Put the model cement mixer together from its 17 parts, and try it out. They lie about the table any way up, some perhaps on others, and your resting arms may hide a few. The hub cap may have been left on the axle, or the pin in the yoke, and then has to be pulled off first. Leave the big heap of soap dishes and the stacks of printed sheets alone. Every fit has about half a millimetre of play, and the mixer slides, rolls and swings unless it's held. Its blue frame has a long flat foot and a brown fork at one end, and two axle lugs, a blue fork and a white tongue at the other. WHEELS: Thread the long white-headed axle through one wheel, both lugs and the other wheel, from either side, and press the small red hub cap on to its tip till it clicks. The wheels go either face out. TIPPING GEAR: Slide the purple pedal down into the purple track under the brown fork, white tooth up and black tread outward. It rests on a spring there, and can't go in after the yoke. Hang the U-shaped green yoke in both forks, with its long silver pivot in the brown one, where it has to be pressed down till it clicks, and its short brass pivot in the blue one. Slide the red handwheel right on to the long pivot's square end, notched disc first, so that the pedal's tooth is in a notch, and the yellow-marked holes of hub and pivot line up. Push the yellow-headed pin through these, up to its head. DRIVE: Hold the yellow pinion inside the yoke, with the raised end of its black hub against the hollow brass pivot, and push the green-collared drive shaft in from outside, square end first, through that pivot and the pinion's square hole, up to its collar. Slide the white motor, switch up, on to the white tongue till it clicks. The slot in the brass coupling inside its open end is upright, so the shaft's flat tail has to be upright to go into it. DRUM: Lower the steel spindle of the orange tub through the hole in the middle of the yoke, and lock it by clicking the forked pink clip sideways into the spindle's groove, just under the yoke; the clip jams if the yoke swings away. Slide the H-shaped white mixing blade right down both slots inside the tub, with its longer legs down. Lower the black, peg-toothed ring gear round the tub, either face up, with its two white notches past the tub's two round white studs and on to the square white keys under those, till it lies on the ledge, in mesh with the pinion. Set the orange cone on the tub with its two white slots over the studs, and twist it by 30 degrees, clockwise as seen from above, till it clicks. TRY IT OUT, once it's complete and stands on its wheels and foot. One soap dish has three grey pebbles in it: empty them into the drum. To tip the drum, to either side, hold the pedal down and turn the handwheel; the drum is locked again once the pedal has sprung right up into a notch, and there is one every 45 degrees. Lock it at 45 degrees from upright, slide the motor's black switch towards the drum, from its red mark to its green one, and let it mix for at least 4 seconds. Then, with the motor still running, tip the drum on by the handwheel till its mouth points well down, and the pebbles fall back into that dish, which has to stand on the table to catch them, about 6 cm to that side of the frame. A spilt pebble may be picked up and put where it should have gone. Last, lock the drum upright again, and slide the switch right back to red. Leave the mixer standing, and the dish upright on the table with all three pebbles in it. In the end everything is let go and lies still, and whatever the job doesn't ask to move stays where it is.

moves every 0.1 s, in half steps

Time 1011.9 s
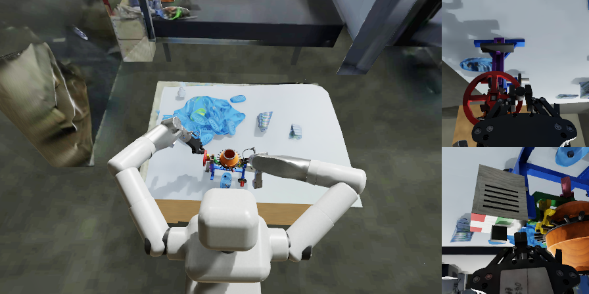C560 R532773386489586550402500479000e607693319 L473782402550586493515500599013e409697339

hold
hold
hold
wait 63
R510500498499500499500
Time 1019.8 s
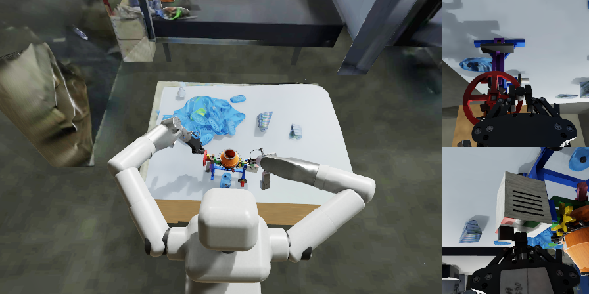C560 R541773385489586549402500479000e613694313 L473782402550586493515500599013e409697339

R506500500
R504500501
R504500501
R504500501
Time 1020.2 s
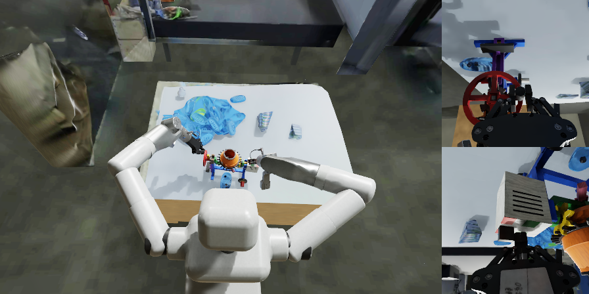C560 R541773385489586549402500479000e613694313 L473782402550586493515500599013e409697339

R504500501
R503500500
R503500500
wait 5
R496496502
R489490503
R489490503
R489484503 L497500500500500500514
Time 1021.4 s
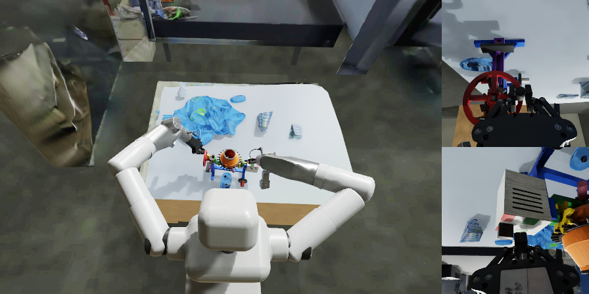C560 R541772385491587549402501479000e612693313 L473782402550586493515500599014e409697339

R492482500 L497498500500500500511
R490480502 L500498500500500500508
R490482502 L503496500
R490482502 L503496500
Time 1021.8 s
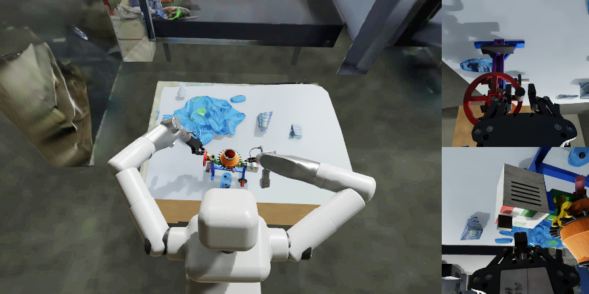C560 R540769385491587549402501480000e612692313 L472782402550586493515500599023e409697339

R492482500 L501496499
R492486500 L501496499
R492492500 L501496499
R492496500 L504498498
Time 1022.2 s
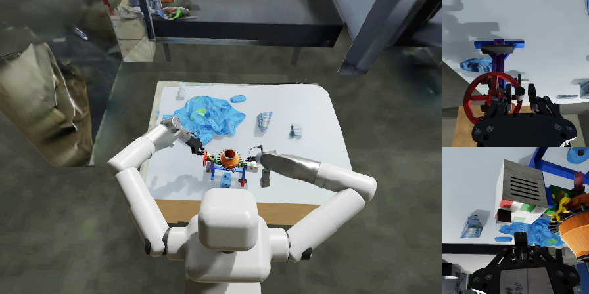C560 R540767385490587549402501479000e612691313 L472782402550586493515500599023e408697339

R492498500
R492498500
R493498499
R493498499
R493498499
R492498500
R492498500
R493498499
R493498499
R494498500
R494498500
R493498499
R493498499
R494498500
R494498500
R494498500
R494498500
R499476499499498501540 L487478502
R504454498499498501540 L475458504
R527436503503500500533 L452448499500498500517
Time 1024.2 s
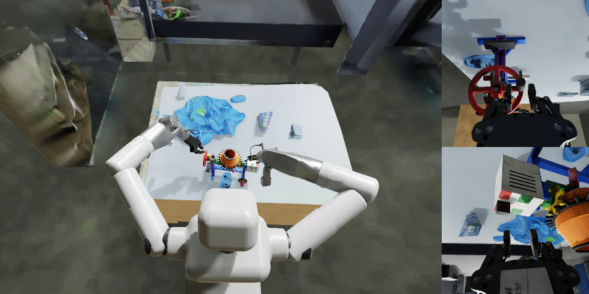C560 R541762384489587548402500478033e613690311 L470776402550586492516500599026e407695338

R545432502503500500513 L437450488500498500517
R538464503 L446474482500498500512
R521494506 L466494484
R510514498 L480506484
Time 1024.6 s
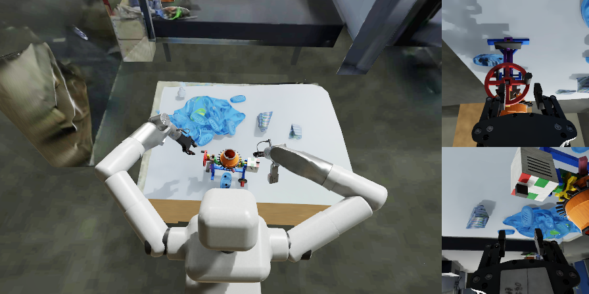C560 R547756385489586549402501478040e616690305 L461772399550586492515500599040e401693333

R508516497 L481506488
R507514496 L483506489
R507512496 L484504491
R506510497 L486504492
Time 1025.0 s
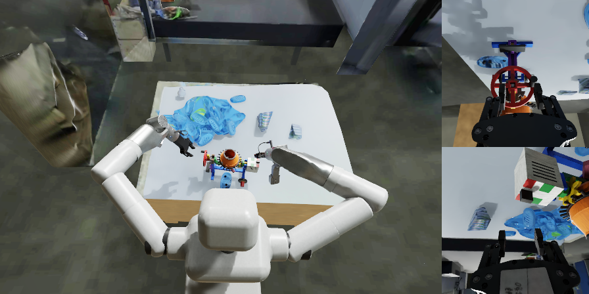C560 R548758385489586549402500478040e617691305 L459772397550586492515500599040e399692331

R506510497 L486504492
R506510497e504514498 L487504493
R501508496e503514500 L491504497
R497504497 L494502500
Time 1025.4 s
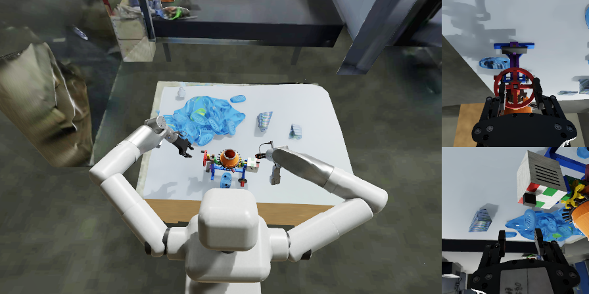C560 R549759385490587549402500478040e618693304 L458772396550586492515500599040e398692330

L494502500
L494502500
L494502500
L494502500
hold
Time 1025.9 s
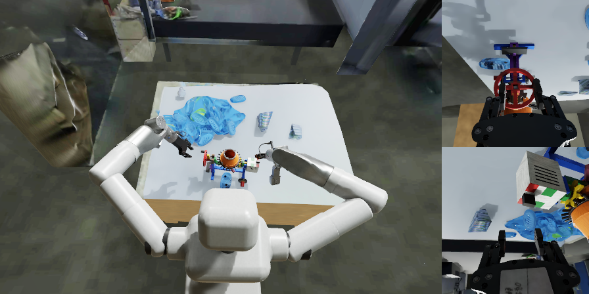C560 R549759385489587549402500478040e618693304 L457773396550586493515500599040e397693330

hold
hold
hold
hold
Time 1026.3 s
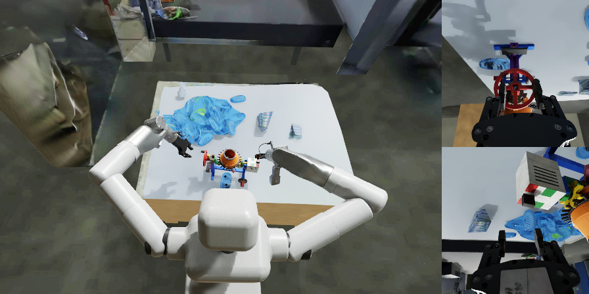C560 R549759385489587549402500478040e618693304 L457773396550586493515500599040e397693330

hold
hold
hold
hold
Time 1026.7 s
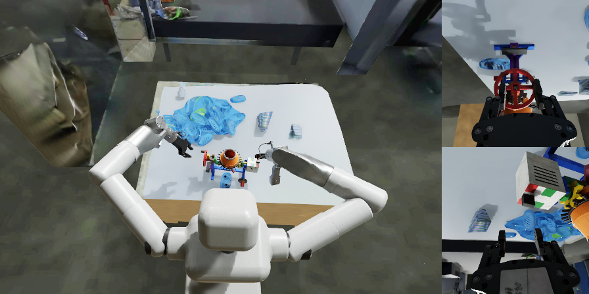C560 R549759385489587549402500478040e618693304 L457773396550586493515500599040e397693330

hold
hold
hold
hold
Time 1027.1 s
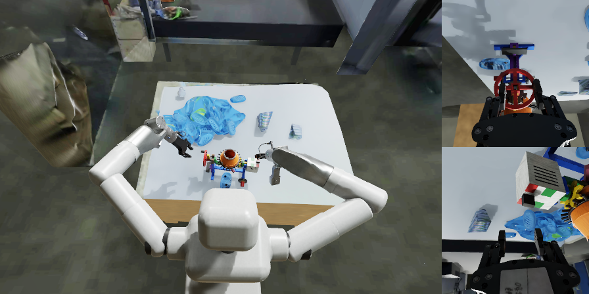C560 R549759385489587549402500478040e618693304 L457773396550586493515500599040e397693330

done
